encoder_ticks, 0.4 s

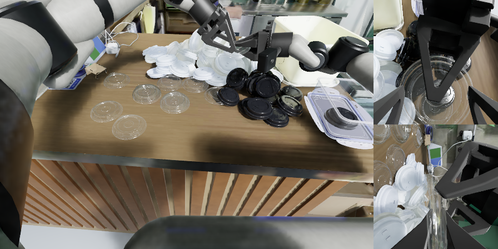R joints -36 52 -24 -103 -21 -44 -21, 565 -65 163, 37 91 -19, 8 17 98, 10. L joints -73 22 -45 -72 32 26 -81, 567 -56 170, -19 -73 -65, -98 19 7, 72. Torso joints 697. Base. Camera 64 62 373, 70 0 -72, 1 -100 1
1633,2636,1772,881,1810,1542,1813,10,1215,2301,1536,1226,2407,2345,1127,72,697,0,0,2048

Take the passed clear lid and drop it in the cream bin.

1631,2636,1770,883,1810,1542,1810,8,1213,2303,1535,1226,2412,2345,1129,83,697,0,0,2048
